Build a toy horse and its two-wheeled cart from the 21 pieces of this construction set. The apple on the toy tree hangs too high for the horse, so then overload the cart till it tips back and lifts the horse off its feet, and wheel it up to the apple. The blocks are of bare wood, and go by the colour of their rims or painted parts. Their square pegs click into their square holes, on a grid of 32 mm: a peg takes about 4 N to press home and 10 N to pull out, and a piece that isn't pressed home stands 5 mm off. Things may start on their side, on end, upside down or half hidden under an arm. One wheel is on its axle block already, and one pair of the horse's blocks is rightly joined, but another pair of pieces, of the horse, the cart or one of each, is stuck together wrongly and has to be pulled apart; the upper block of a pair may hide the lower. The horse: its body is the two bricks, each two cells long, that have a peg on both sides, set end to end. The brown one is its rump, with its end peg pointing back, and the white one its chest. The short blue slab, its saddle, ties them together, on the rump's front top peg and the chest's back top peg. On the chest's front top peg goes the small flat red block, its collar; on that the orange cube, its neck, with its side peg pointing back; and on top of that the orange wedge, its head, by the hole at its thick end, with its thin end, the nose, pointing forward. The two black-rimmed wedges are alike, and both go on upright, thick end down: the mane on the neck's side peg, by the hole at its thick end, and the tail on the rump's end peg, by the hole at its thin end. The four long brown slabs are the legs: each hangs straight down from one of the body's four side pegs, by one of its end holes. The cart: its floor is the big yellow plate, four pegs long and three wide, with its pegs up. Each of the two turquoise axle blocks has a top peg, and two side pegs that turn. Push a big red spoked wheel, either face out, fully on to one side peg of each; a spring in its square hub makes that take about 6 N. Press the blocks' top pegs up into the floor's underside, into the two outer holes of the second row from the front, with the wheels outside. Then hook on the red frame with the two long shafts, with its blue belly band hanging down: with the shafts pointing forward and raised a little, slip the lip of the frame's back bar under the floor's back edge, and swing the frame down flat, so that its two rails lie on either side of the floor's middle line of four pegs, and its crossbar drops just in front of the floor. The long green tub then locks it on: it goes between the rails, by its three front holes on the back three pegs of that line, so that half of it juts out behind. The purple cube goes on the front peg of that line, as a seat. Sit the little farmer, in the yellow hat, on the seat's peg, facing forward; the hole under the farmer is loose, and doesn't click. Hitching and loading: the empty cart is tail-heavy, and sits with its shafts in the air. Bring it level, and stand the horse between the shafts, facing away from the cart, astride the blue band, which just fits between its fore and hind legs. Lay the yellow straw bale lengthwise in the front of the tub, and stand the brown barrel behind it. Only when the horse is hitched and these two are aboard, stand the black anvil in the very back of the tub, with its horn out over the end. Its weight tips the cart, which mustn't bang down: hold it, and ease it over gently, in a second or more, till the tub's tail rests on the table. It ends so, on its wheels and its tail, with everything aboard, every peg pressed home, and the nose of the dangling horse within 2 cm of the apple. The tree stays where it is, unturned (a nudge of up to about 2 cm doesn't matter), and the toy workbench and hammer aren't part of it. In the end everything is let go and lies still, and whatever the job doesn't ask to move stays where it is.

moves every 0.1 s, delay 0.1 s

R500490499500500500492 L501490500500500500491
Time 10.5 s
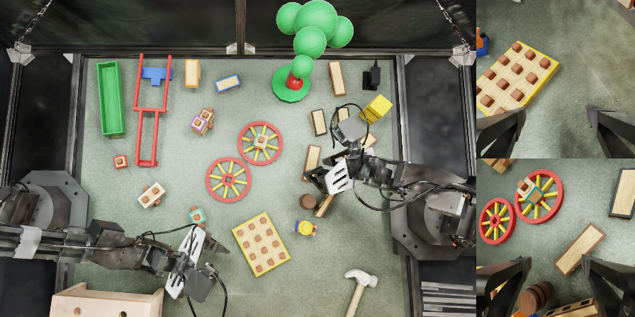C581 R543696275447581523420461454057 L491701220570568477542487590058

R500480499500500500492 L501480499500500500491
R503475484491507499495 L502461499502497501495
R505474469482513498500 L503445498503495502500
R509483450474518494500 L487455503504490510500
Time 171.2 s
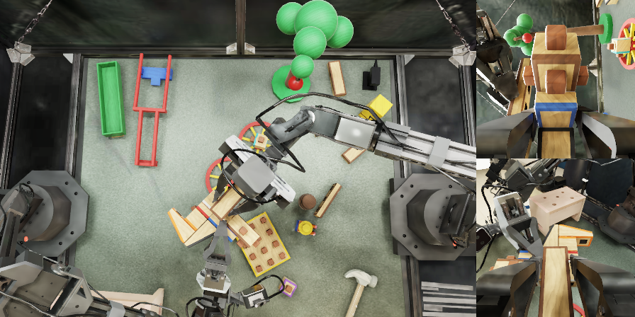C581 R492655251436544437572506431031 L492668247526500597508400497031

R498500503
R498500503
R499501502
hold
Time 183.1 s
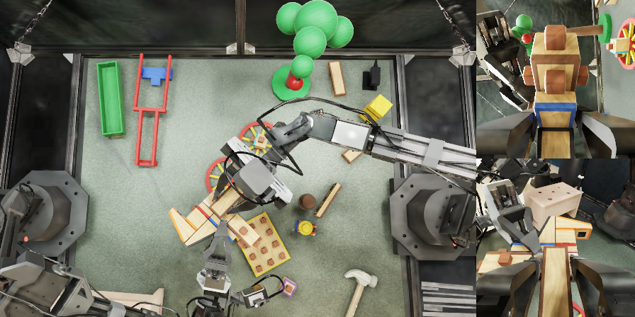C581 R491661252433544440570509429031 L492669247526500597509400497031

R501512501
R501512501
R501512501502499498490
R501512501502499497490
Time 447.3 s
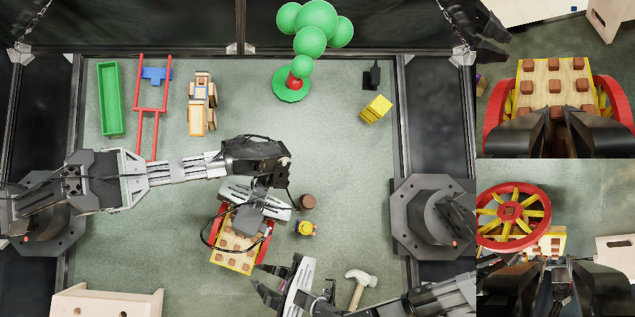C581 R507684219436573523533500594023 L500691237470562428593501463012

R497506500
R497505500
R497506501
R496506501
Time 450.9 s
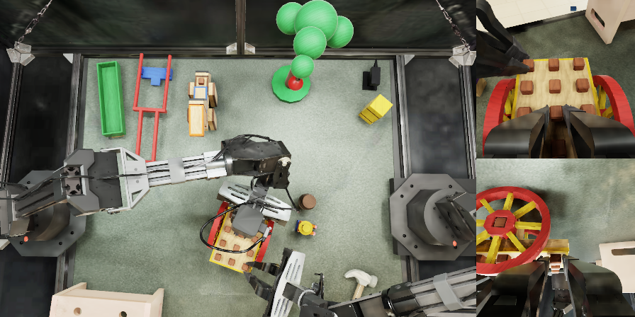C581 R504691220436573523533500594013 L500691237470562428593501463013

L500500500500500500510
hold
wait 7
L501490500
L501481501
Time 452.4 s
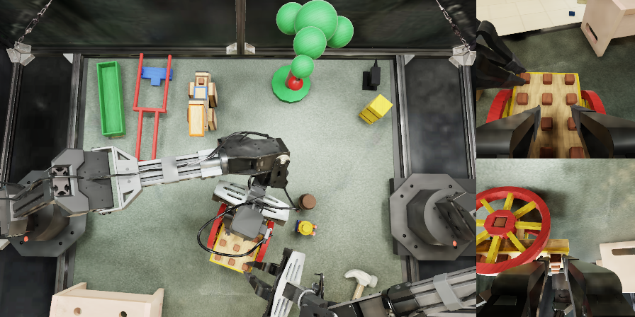C581 R504691220436573523534500594013 L495679237469562428594511469029

L440446516511478520500
L434454516512475523500
L432467516513472526500
L432477516514470527500
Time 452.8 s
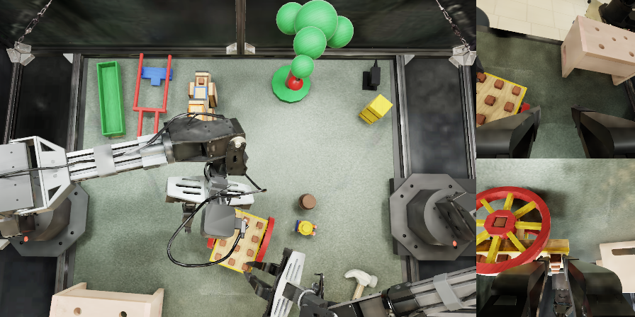C581 R504691220436573523534500594013 L473662242473564428591541502029

L438488515514469527500
L442495515513469527500
L449502515513468527500
L455506515513468527500
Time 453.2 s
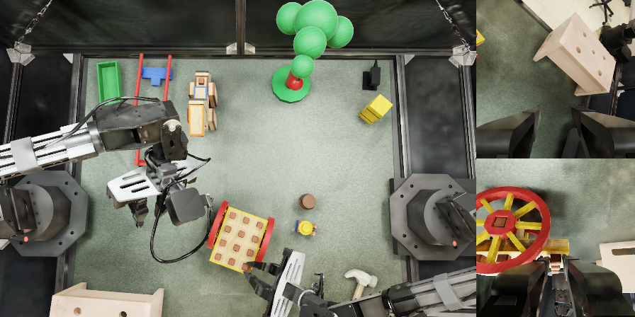C581 R504691220436573523534500594013 L453658247478568430563565543029

L462511516512467527500
L466513517511467527500
L472515520511467526500
L477517523511467526500
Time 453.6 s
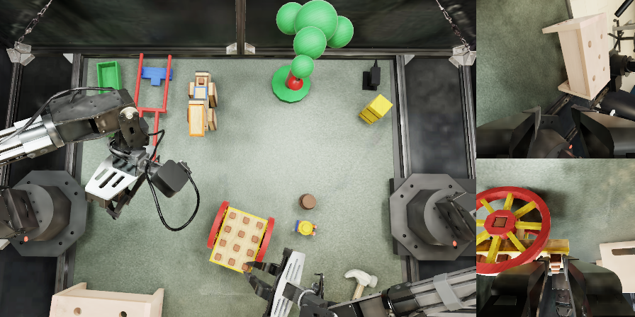C581 R504691220436573523534500594013 L441661252484572432515570570029

L482519526510466526500
L485519529510465526500
L490521535510465526500
L492522539509465526500
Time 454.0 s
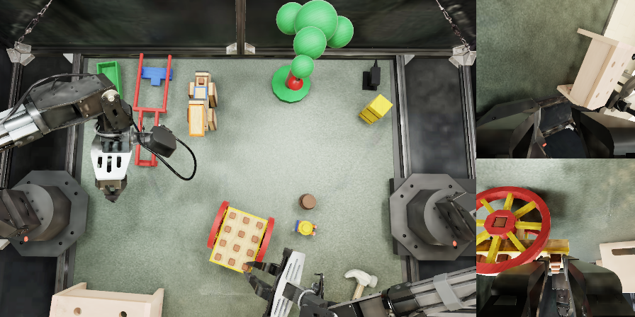C581 R504691220436573523534500594013 L437667261490576436462556574029

L495525546509465526500
L498527552508465525500
L500530562509465524500
L500533568508464523500
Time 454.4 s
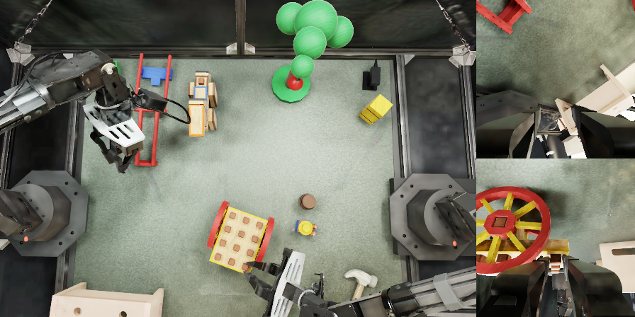C581 R504691220436573523534500594013 L437675278493580440420531551029

L498536573508467521500
L495538574507470519500
L493536567506477515500
L491534560505483512500
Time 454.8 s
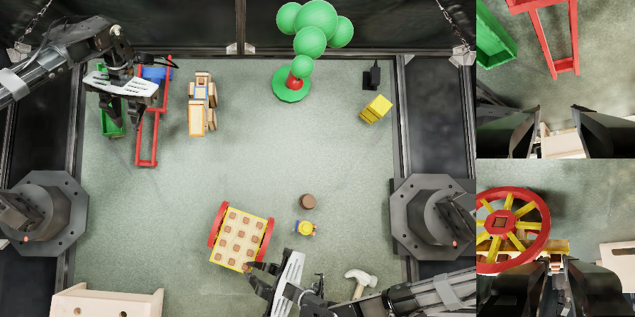C581 R504691220436573523534500594013 L437687301497583445402508518029

L491528550504489508500
L491524543503492505500
L492525529502495503500
L493527520502497502500
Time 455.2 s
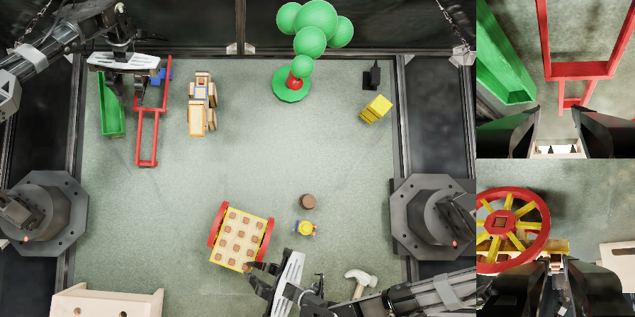C581 R504691220436573523534500594013 L435696315498584446400501507029

L495519512
L497510508
L496504506
L496503505
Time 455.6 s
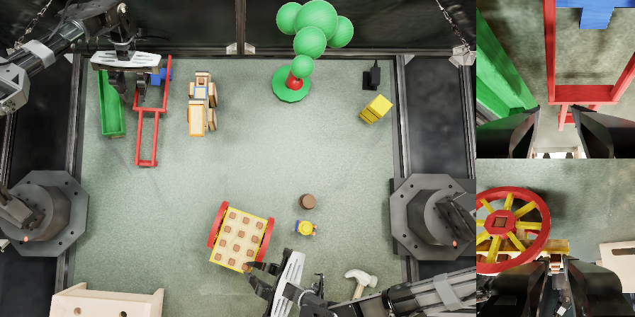C581 R504691220436573523534500594013 L435700317498585447400501505029

L496503505
L496502505
L497501504
L498501502
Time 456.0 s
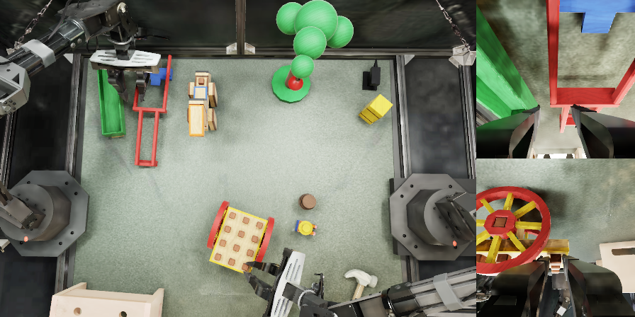C581 R504691220436573523534500594013 L435700318497585448400500505029

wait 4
L498500500
L496500501499500501500
L496505500
L498509500
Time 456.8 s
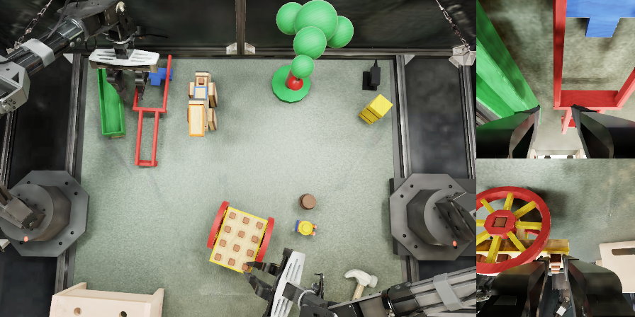C581 R504691220436573523534500594013 L433701319497585448400499506029

L500508499
L500507499
L499508498
L499509497
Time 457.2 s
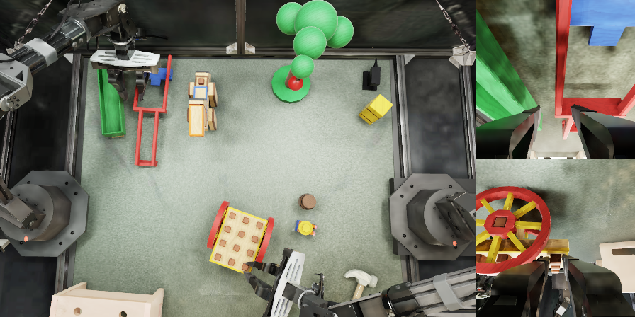C581 R504691220436573523534500594013 L434704319497585448400499506029

L499508497
L499507497
L498507496
L498505496
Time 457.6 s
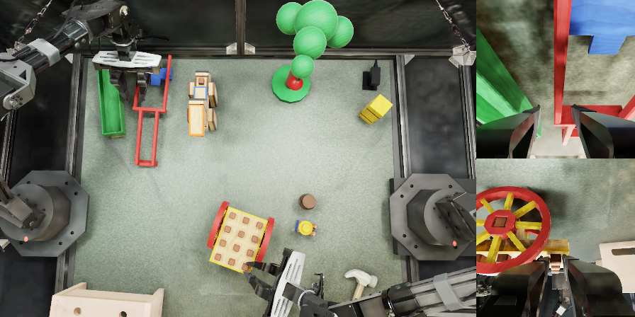C581 R504691220436573523534500594013 L434706320497586448400500506029

L498503495
L499502495
L498501495
L498501495
L498501495
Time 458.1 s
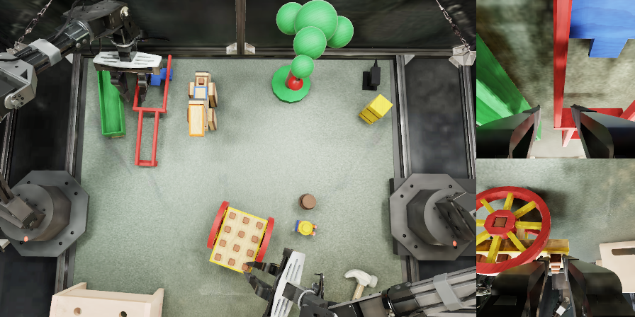C581 R504691220436573523534500594013 L434706319497585448400499506029

L499501497
hold
hold
hold
L500500499500500500471
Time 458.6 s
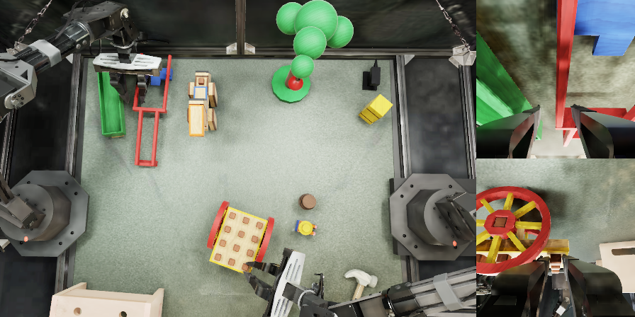C581 R504691220436573523534500594013 L433707319496585447400499506029

L500500500500500500471
L500499500500500500484
L500500500500500500493
L500500500500500500493
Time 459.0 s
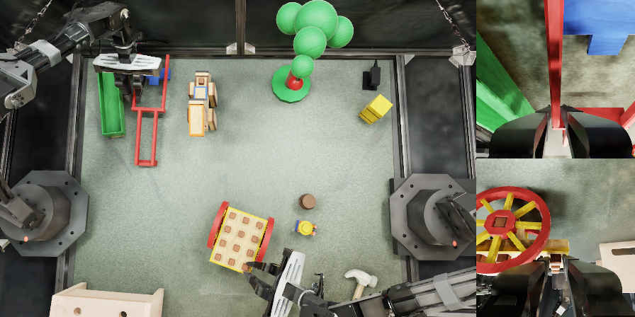C581 R504691220436573523534500594013 L433707318496585447400499506007

L500500500500500500493
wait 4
L500491500
L500483500
L504472495
L509463492501500500493
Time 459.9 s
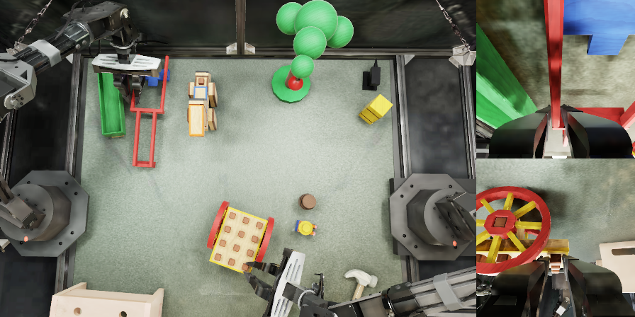C581 R504691220436573523534500594013 L433704317495584445400498506007

L509458483500500501493
L509457476499501502493
L505453467499502502493
L501451461498502503493
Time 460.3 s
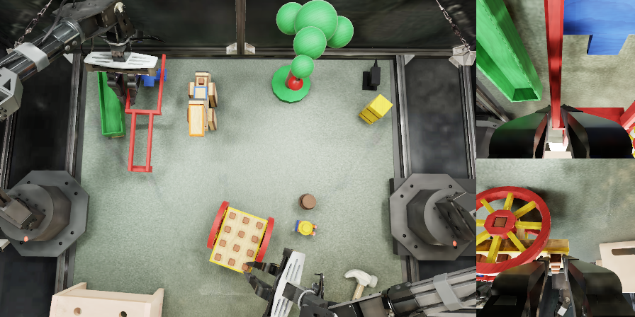C581 R504691220436573523534500594013 L434690310493583444400495505007

L497446453498502504493
L494444449498502505493
L492444445499503506493
L490445443499504507493
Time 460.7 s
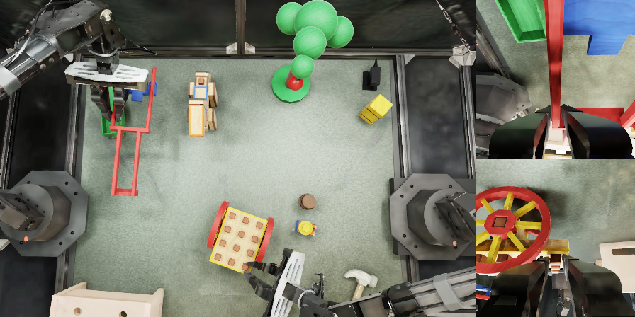C581 R504691220436573523534500594013 L431672294487581442401489507007

L490447442501506507493
L489449441502506507493
L498451443505508506493
L506452445508510505493
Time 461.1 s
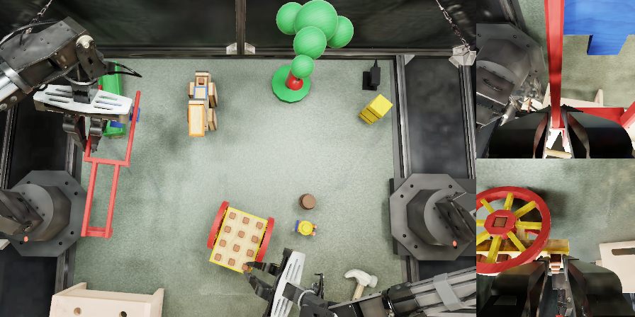C581 R504691220436573523534500594013 L428654274477581446403480512007

L530461454511512501493
L550468463512513496493
L565484471510511492493
L573495476508509491493
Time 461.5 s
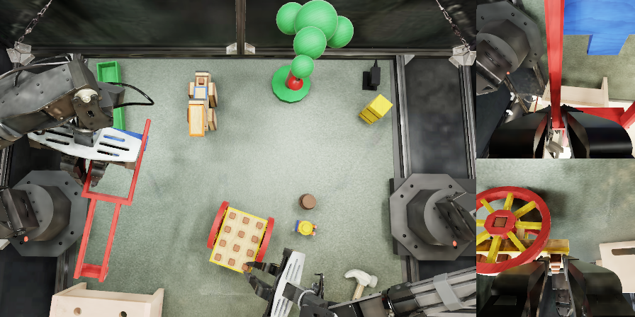C581 R504691220436573523534500594013 L441643259472587461405479522007

L576506479506507490493
L576512480504506490493
L575521480503505490493
L573526481502505490493
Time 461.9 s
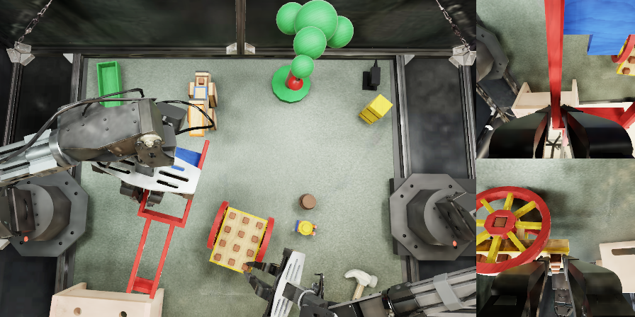C581 R504691220436573523534500594013 L466647253479592467405488528007

L570534485502504491493
L566539490502503492493
L556543498501502493493
L546544504501502494493
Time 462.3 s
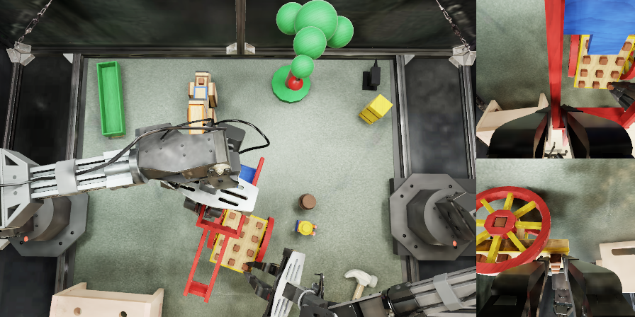C581 R504691220436573523534500594013 L485659249485594469405495531007

L532536509501502496493
L523530511501501497493
L513525509
L508525507
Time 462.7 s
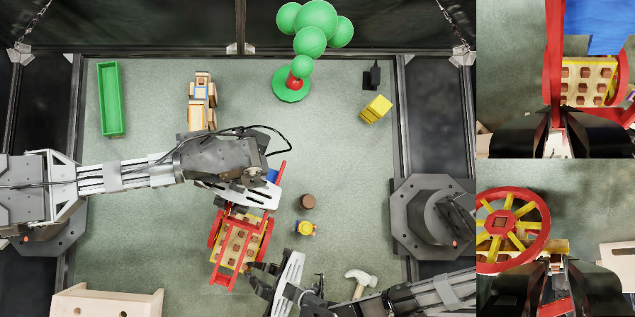C581 R504691220436573523534500594013 L496673252487595470406497533007

L504516502
L501509501
L501502500
hold
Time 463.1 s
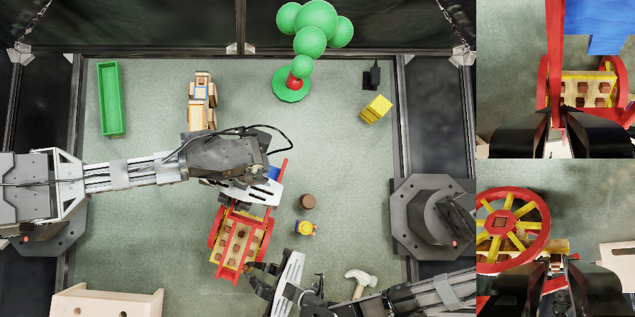C581 R504691220436573523534500594013 L496677252488595470405498532008

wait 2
L501500500
L501503500
L501505500
L500505500
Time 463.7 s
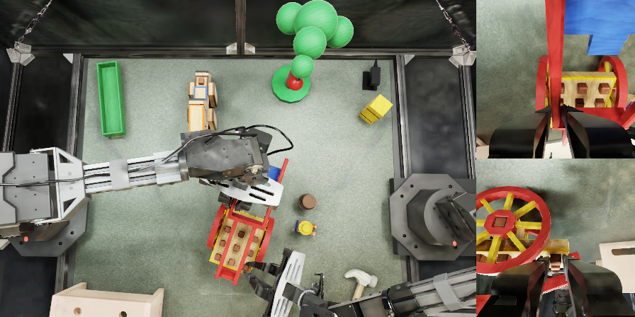C581 R504691220436573523534500594013 L497678253489595471405499533008

L500506500
L500506500
L500506500
L500507501
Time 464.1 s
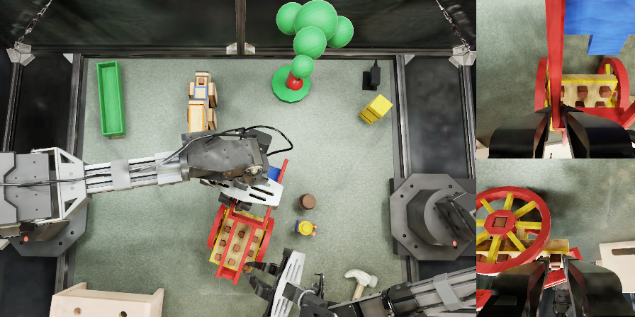C581 R504691220436573523534500594013 L497680253489595471405499533008

L500506500
L500506500
L500506501
L500506501
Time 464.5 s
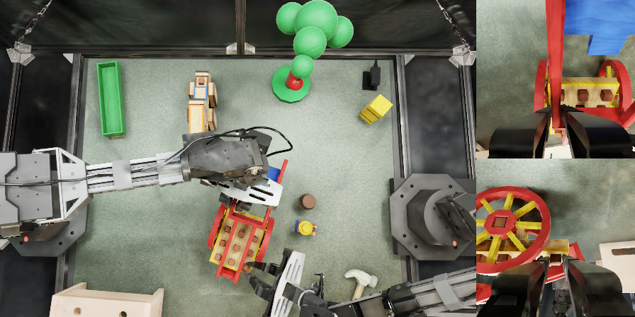C581 R504691220436573523534500594013 L497682253489595471405499533008

L499506501
L499506501
L500503502
L501502504
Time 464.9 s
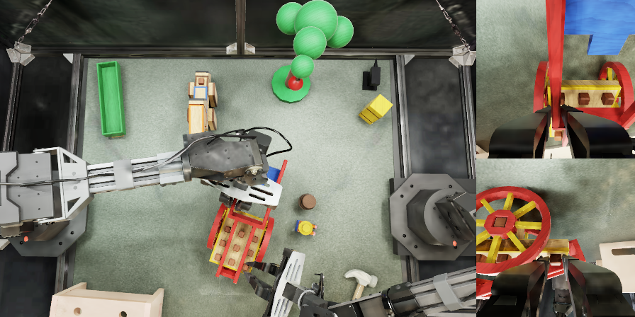C581 R504691220436573523534500594013 L497683253489595470405499533008

L502501506
L503500508
L503498510
L504497510
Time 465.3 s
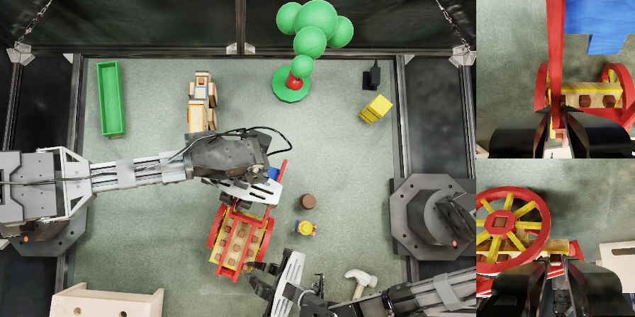C581 R504691220436573523534500594013 L497683253488595470406498533008

L504497510
L503497508
L502498505
L502498505
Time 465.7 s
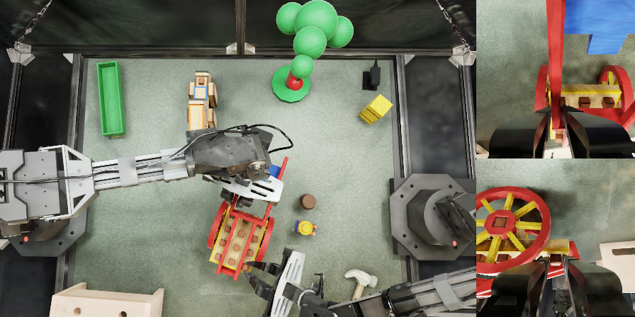C581 R504691220436573523534500594013 L497683255488595470406498533008

L502498505
L502498505
L502498504
L501498503
L501500502
hold
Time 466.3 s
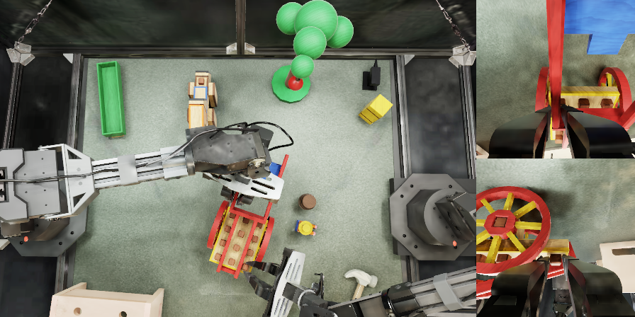C581 R504691220436573523534500594013 L497683256488595471406498533008

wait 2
L501504501497500501493
L501507503494500502493
L501510503491499502493
L501512504491499503493
L500512503491499503493
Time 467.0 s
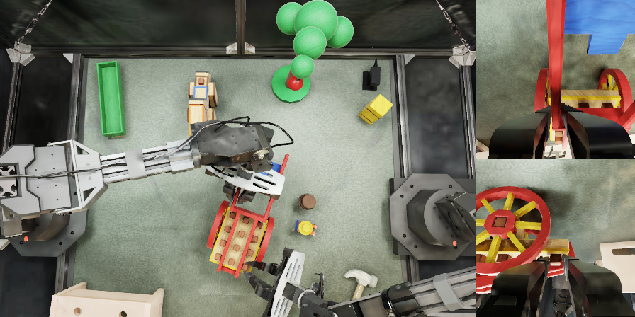C581 R504691220436573523534500594013 L498686256486592463406499533008

L501511502491500503493
L501510502492500502493
L500509502494499502493
L500507501495499502493
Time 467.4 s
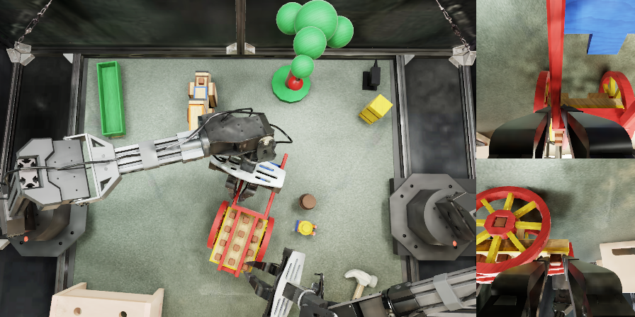C581 R504691220436573523534500594013 L498689257483587455406499533008

L500507501495500502493
L500505501496500502493
L500506501496500502493
L500505500496500501493
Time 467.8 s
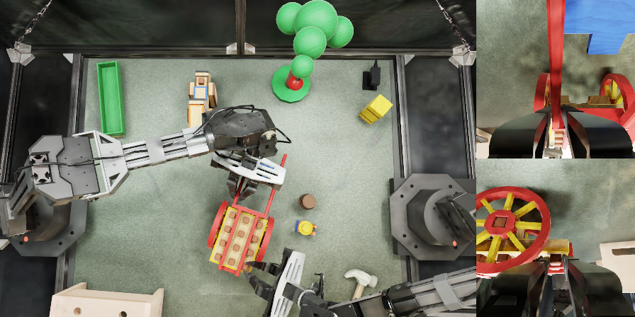C581 R504691220436573523534500594013 L498692258481585450406498533008

L499505500496499501493
L499504500497499501493
L499504500497500501493
L499503500
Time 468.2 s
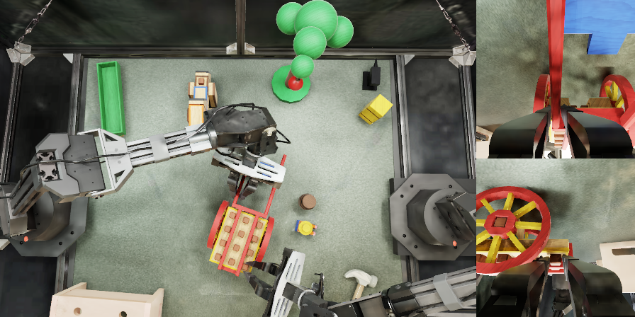C581 R504691220436573523534500594013 L498693258480583447406499533008

hold
hold
L499502500
L499502500
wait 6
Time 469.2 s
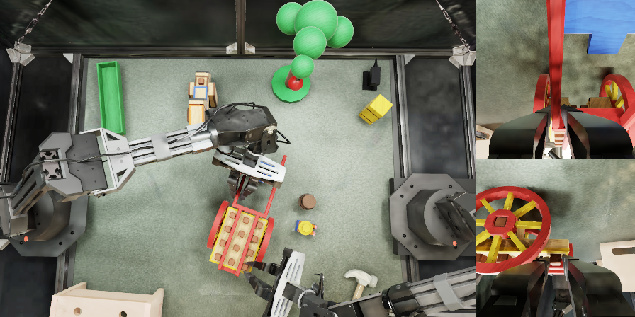C581 R504691220436573523534500594013 L499693258480582446406499534008

L499501500500499501524
L500500500500499500524
L500499500500500500518
L499498496
L500498495
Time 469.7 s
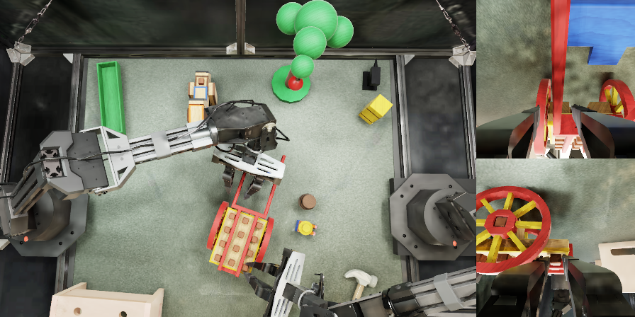C581 R504691220436573523533500594013 L498694259480582447405499532030

L500497495
L500498497
L500498496
L500498497
L500498498
L500499498
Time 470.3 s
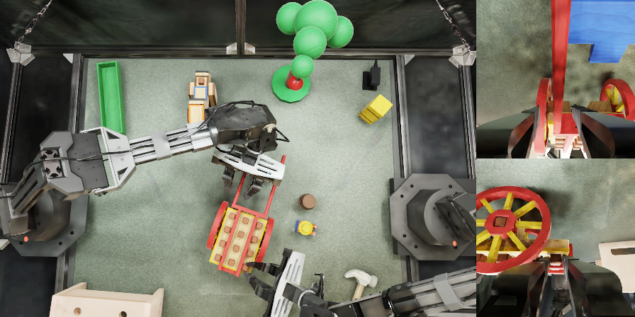C581 R504691220436573523533500594013 L498694258480582447406498533030

hold
hold
L501498500
hold
L501497500
L501498500
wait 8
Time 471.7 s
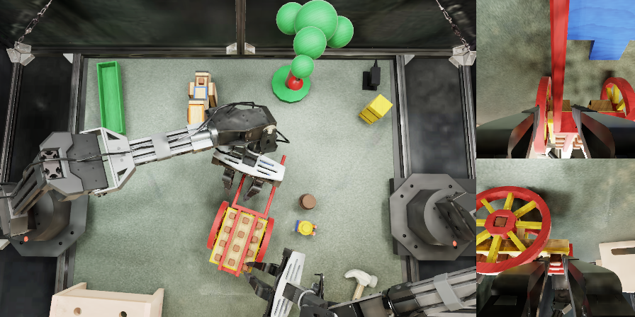C581 R504691220436573523533500594013 L498694258480582447406498533030

hold
L501491500
L500483499
L494473503503503498528
L486468505505506497528
L468468511509513497516
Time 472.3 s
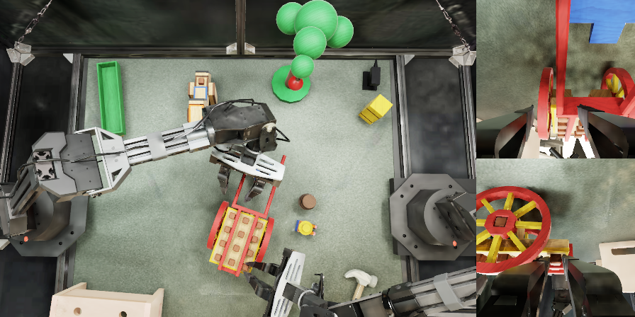C581 R504691220436573523533500594013 L497687258480583448406499535048

L451472516512519497500
L438480523515524498500
L431487527517528499500
L429495533518530501500
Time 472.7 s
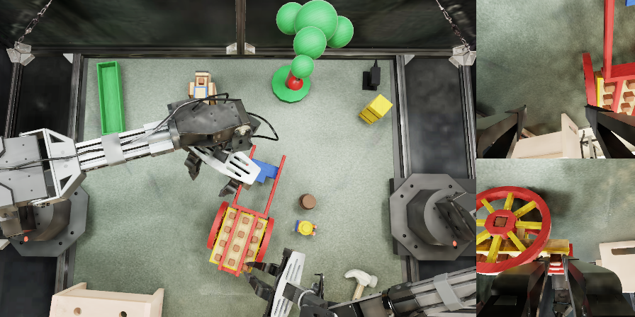C581 R504691220436573523534500594013 L477676266473592470420496560057

L429499535517532502500
L429504538516533505500
L430507541516535508500
L433509543516537511500
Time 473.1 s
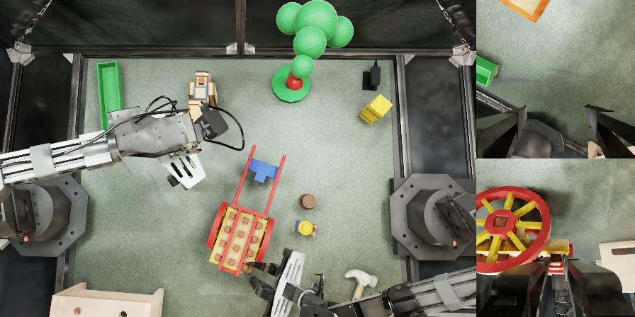C581 R504691220436573523534500594013 L452675278466594501451481585057

L436510545515538512500
L443511544513539515500
L448511543512539517500
L456512540510539519500
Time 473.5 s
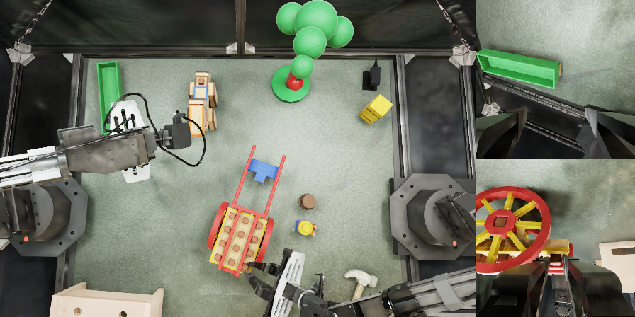C581 R504691220436573523534500594013 L432676293463586535499463593057

L462513538508539520500
L469514534507538522500
L473514532506537523500
L479518526504537525500
